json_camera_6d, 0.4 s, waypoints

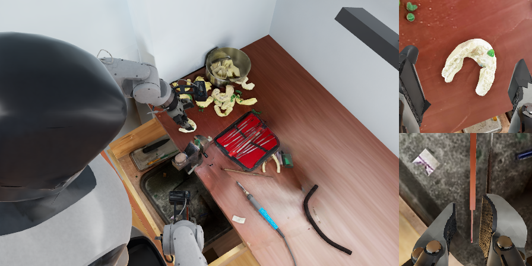R -45 312 1094, -1 13 99, 100 -4 1, 20. L -38 -50 1131, 48 38 79, 15 85 -50, 72. Camera 994, 0 -51 -86
{"right": {"position": [-0.045, 0.312, 1.094], "rotation": [-0.038, -0.991, 0.126, 0.999, -0.037, 0.014], "gripper": 0.020}, "left": {"position": [-0.038, -0.050, 1.131], "rotation": [0.866, -0.359, -0.347, 0.154, 0.853, -0.499], "gripper": 0.072}}

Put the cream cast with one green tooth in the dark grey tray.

{"right": {"position": [-0.037, 0.280, 1.027], "rotation": [-0.039, -0.992, 0.124, 0.999, -0.039, 0.009], "gripper": 0.022}, "left": {"position": [-0.037, -0.037, 1.156], "rotation": [0.869, -0.356, -0.343, 0.152, 0.853, -0.500], "gripper": 0.073}}
